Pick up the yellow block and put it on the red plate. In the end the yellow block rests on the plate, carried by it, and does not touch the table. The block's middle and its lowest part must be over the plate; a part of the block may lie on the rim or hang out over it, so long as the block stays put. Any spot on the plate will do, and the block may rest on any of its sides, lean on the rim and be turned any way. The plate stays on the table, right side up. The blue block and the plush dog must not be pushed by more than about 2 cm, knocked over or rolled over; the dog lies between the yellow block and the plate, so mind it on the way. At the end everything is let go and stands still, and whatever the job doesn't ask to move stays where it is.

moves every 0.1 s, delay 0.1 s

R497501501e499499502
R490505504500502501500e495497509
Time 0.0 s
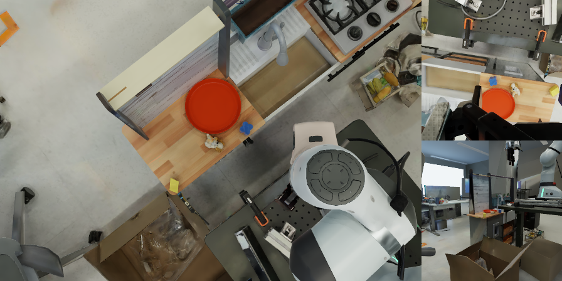C586 R547719249511599499433507426089e620638162

R479511509500504501500e488493519
R463519515501508502500e480490531
R447528519500511503500e469487545
R433537522500514503500e458487557
R422547524499516503500e446489567
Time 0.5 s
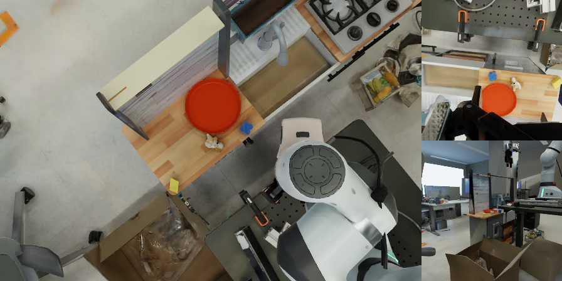C586 R539725252509600500428507431089e616637168

R413558523499519503500e435494573
R407570520498521503500e425502576
R405582516498523503500e417511575
R405592510498524503500e411522571
R408601504499525502500e407533564
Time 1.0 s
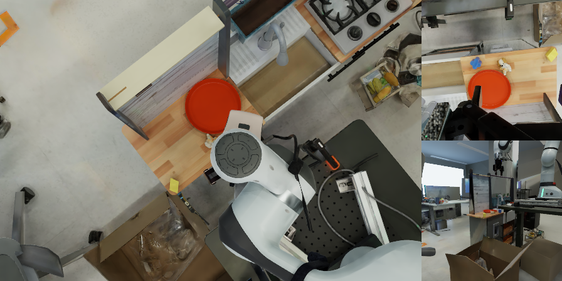C586 R511748257505600499414504449089e595636190

R413607496499525502500e406544556
R420612490500525502500e407553546
R430614485500524501500e411560536
R440612482501523501500e417565526
R450607480501522501500e425567517
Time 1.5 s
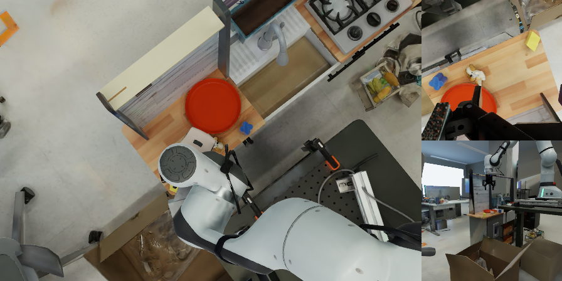C586 R484789252502600497403502476089e565650208

R459599480502520501500e435565510
R468587482503518501500e446561504
R475573485503515502500e457553500
R481556490503512502500e468543497
R485536496502509502500e478530496
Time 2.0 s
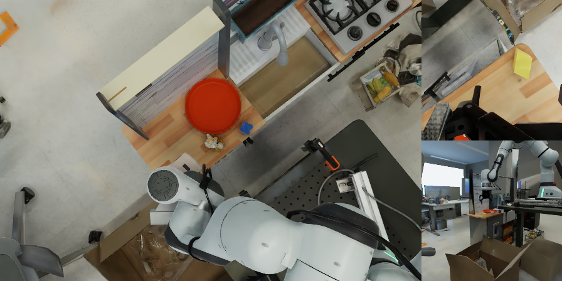C586 R474824241502600498400502497089e544670212

R487518501502506501500e488517497
R489504505502504501500
R490498506502503501500
R492496505
R494497504
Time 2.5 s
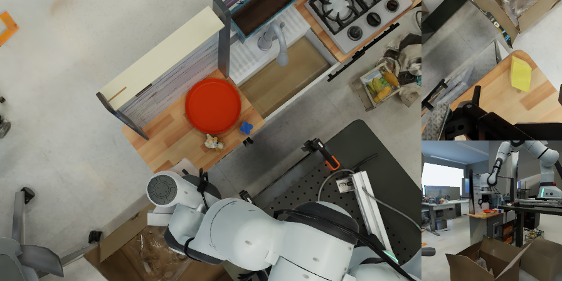C586 R472831240501600498400501503089e539677212

R495498504
R496498503
R498499502
hold
hold
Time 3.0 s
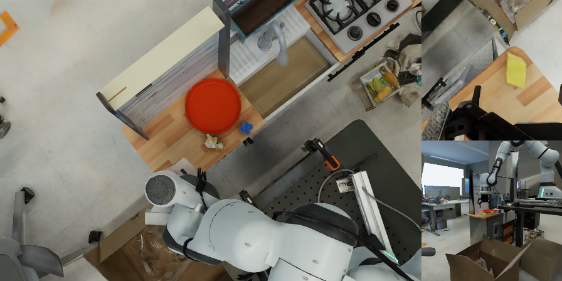C586 R471830241500600500400500504089e539677211

hold
hold
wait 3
R495514500500501500471
R490528501500502500471
R490542501500503500473
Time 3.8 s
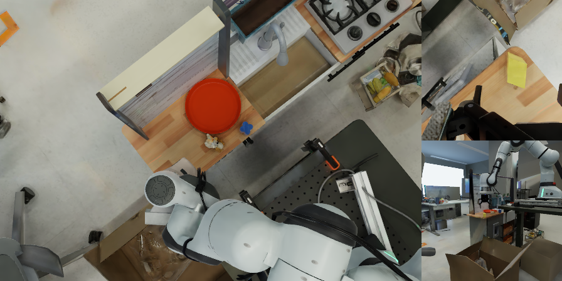C586 R471831241501600500400501505082e538678211

R491551500500503500484
R492541501500502501494
R492534502
R492527502
R492520502
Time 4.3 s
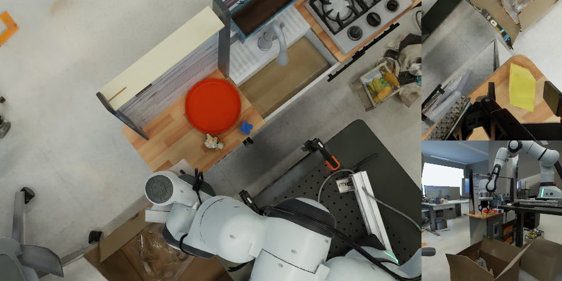C586 R470846241502600499400502506060e534689213

R493516502
R494510502500501502460
R494505501500501502460
R495502501500501502460
R496500501500501502460
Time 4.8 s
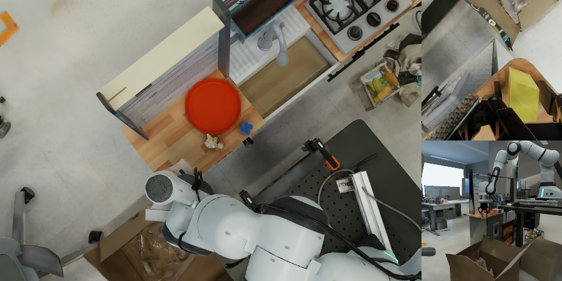C586 R469850241502600500400502506043e532694213

R497500501500501502462
R497500500500501502472
R498500500500501501473
R499500500500501501473
R499500500500501501473
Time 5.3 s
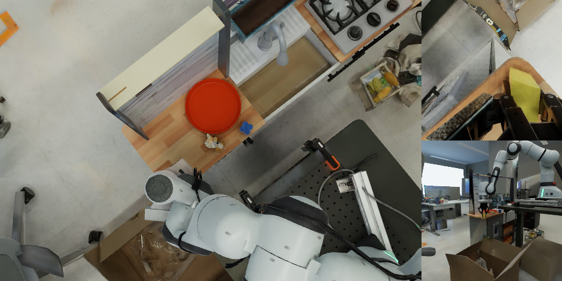C586 R469850241501600500400501507027e532694213

hold
hold
hold
hold
R505486499
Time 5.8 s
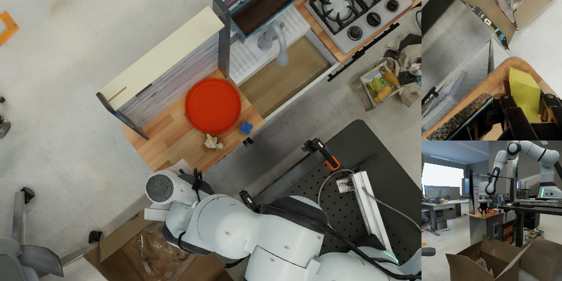C586 R468850241500600500400500508027e533694213

R509473500
R515460509
R520448518
R526448528
R531452533
R534460533498498497490
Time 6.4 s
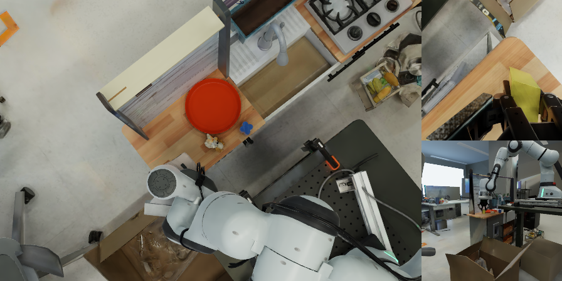C586 R469841248498600502400498509027e536687215

R536468533497498497490
R536474533497497497490
R534477532497497497490
R533481532497497497490
R532483532497497497490
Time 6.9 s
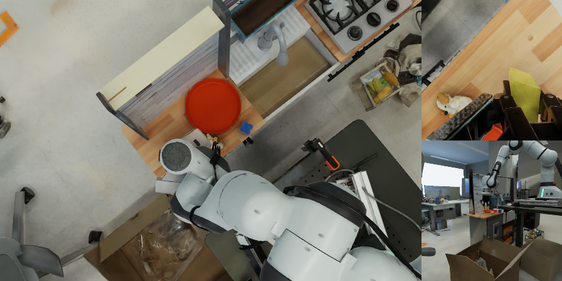C586 R478833264498600502400498509027e542680221

R531484531497497497490
R530487533497498497490
R529489534497498497490
R527491535497497498490
R526495537497497498490
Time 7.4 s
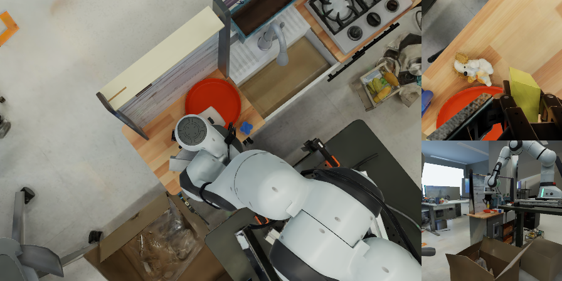C586 R488831278499600502401498510027e548679228

R525499538497497498490
R523503537497497498490
R520511536497497498490
R517516533497497498490
R514519528497497498490
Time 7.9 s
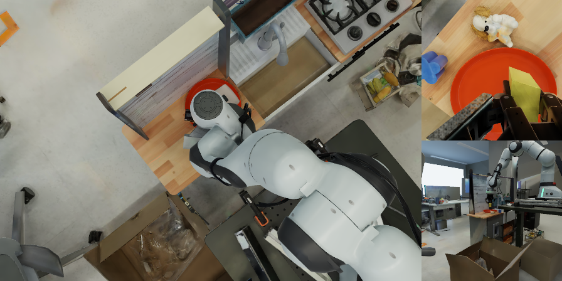C586 R498831293499600503400499510027e552681235

R511518524497497499490
R506512515497497499490
R503511510497497499490
R501511507497497499490
R501511505497497499490
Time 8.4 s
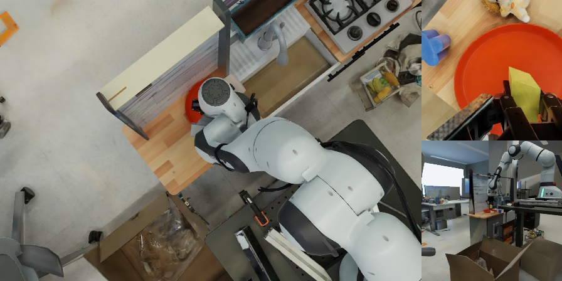C586 R502837301499600502400499509027e554687240

R502511505497498499490
R502510505497498499490
R502509505497498499490
R502508505497498499490
R502508505497497499490
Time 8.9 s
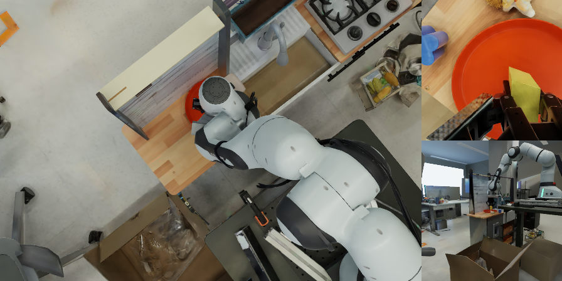C586 R502841302500600502400499510027e553691241

R502506504497497499490
R501503502497497499490
R501501501497498499490
R501499500497498499490
R501498500497498499490
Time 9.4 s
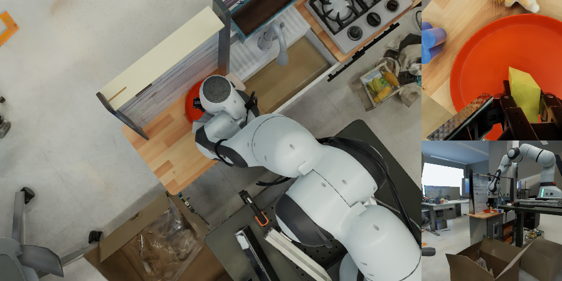C586 R502844303500600502400499509026e553693242

R501498500497498499490
R501498501498498499490
R502499501
hold
hold
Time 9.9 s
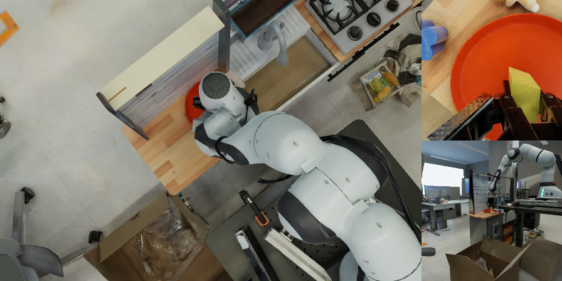C586 R503843303500600500400500508026e554693243

hold
hold
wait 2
R500503501
R500506501
R499507501
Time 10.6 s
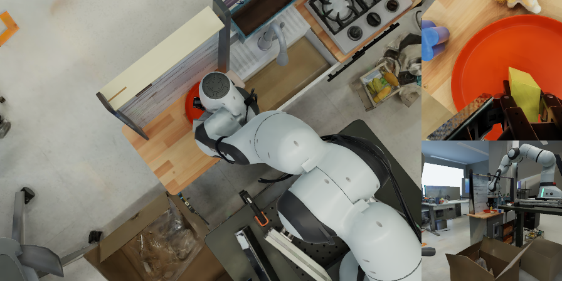C586 R503843303500600499400501507026e554694243

R499509502
R498510503
R498510503
R498510503
R498510503
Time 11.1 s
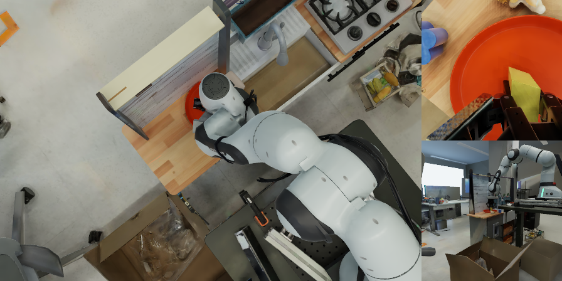C586 R503846303501600499400501507026e554696243

R497510504
R497510504
R497510504
R497510504
R500500500500500500490
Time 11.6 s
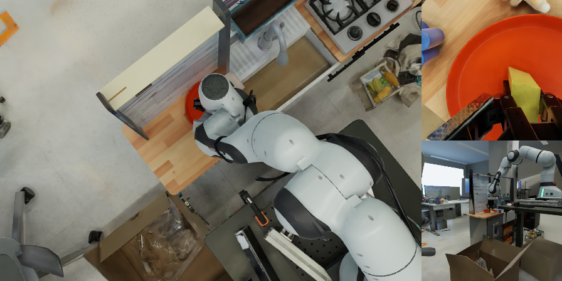C586 R503849303501600499400501507026e554699244

R500500500
hold
hold
R500500499500500500529
R500500499500500500529
R500500499500500500529
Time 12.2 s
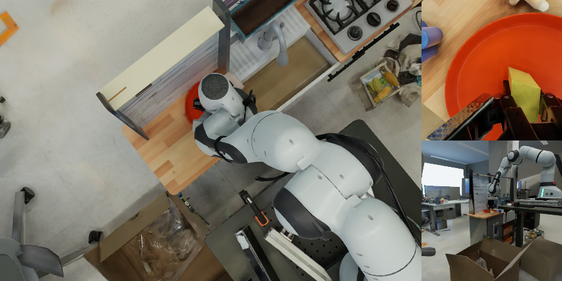C586 R503849303501600499400501507030e554699244

R500500500500500500521
R501500500500500500512
hold
hold
hold
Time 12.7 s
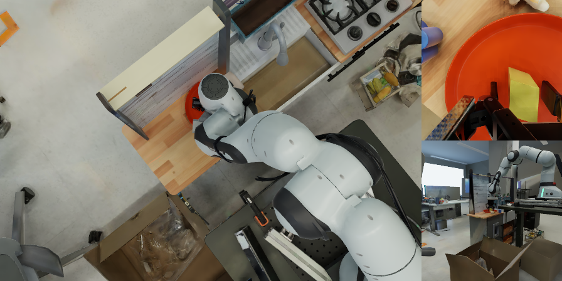C586 R503849303501600499400501507055e554699244

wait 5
R500486500500500500534
R500472500500500500534
R503449495500500500532
R508428490500500500522
R510437487499500499512
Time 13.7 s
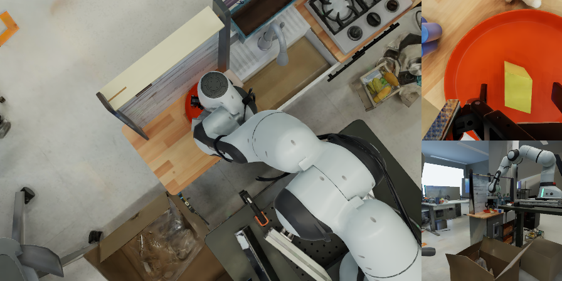C586 R502844305500600500400500507081e554696243

R511453485
R511473486
R509488487
R507495490
R505496492
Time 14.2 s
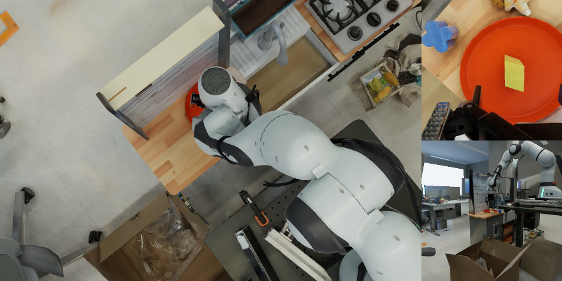C586 R503832303501600499400501507088e557684240

R502494495
R500493498
R498494500
R498497501
hold
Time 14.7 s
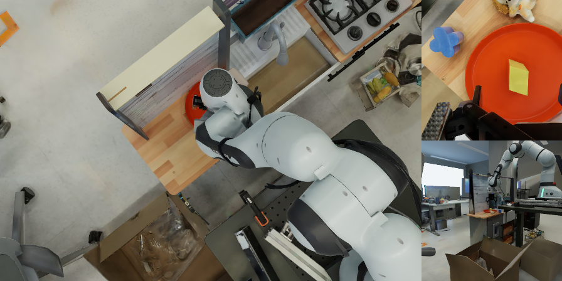C586 R504830301501600498400502507088e557682240

R499502501
R499503501
R499503501
R499502501
R499502501
R499502502
R499502502
R499502502
R499502501
R500502501
R500503501
R500502501
R500502501
hold
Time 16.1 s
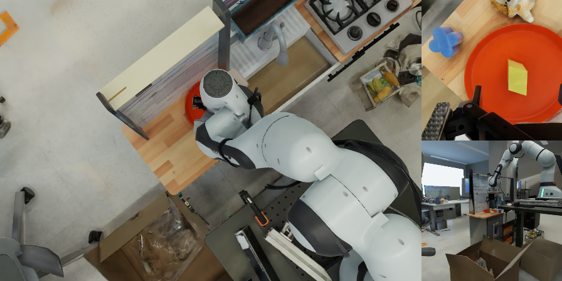C586 R504830301501600498400501507088e557682240

hold
hold
hold
hold
hold
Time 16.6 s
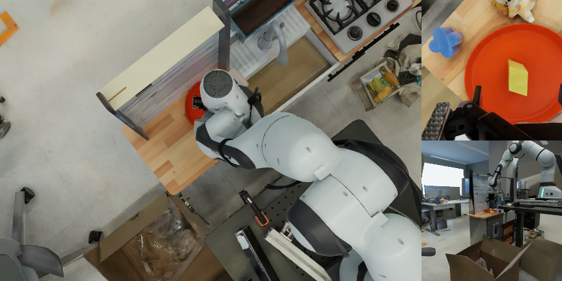C586 R504831301501600499400501507088e557682240

hold
hold
hold
hold
hold
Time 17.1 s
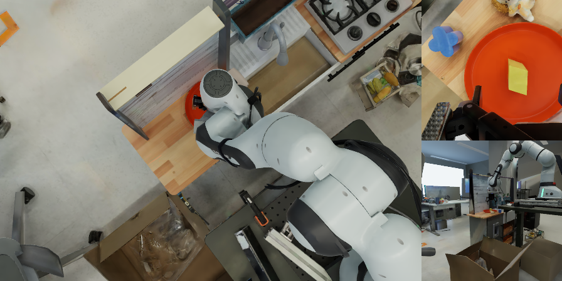C586 R504830301501600499400501507088e557682240

hold
hold
hold
hold
hold
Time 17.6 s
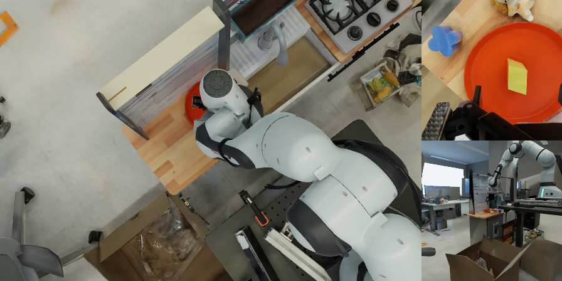C586 R504830301501600499400501507088e557682240

done
